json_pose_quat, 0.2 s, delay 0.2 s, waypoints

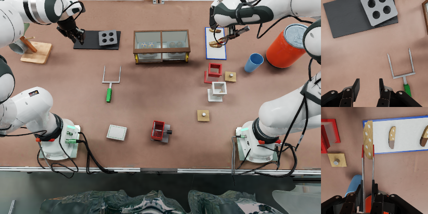R 503 -405 212, 0 -41 -91, 100 -8 3, 27. L 427 416 241, 0 0 -100, -25 -97 0, 41. Camera -234 -27 1034, 36 1 -93, 1 -100 -1
{"right": {"position": [0.503, -0.405, 0.212], "rotation": [0.153, 0.721, 0.660, -0.144], "gripper": 0.027}, "left": {"position": [0.427, 0.416, 0.241], "rotation": [0.002, -0.992, 0.126, 0.000], "gripper": 0.041}}

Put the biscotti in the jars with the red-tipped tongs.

{"right": {"position": [0.433, -0.395, 0.250], "rotation": [0.206, 0.703, 0.651, -0.198], "gripper": 0.025}, "left": {"rotation": [0.001, -0.992, 0.126, 0.000], "gripper": 0.040}}
